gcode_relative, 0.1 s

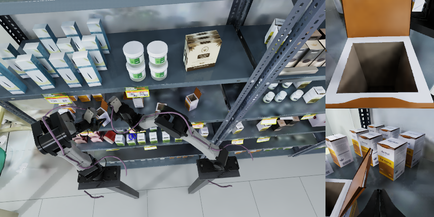R 368 262 108, 66 74 -14, 74 -67 -5, 0. L 319 323 67, 65 -62 -45, -69 -73 1, 56. Camera -190 -27 974, 51 -2 -86, -7 -100 -2

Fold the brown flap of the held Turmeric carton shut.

T1 G91 G1 X-3.9 Y4.5 Z-0.2 A-0.5 B-0.2 C-0.5 S0.0
T2 G91 G1 X0.0 Y0.0 Z0.0 A0.0 B0.0 C0.0 S50.3
